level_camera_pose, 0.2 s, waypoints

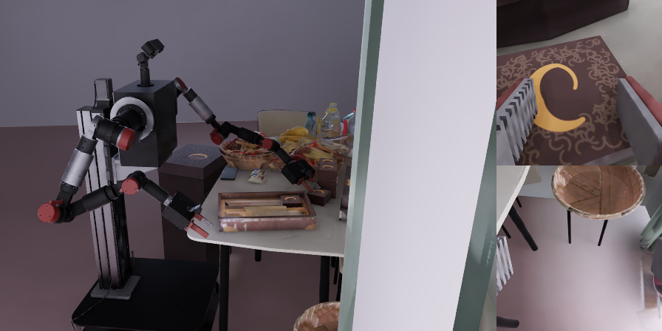R -145 745 1397, 78 62 -8, -8 -3 -100, 70. L 304 808 1909, 59 48 -64, -73 -1 -68, 42. Camera 870, 0 34 94, 100 0 0
R464686599578562492492497400070 L576702727559548436427499432042

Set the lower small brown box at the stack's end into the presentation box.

L571702731559549436427499432042
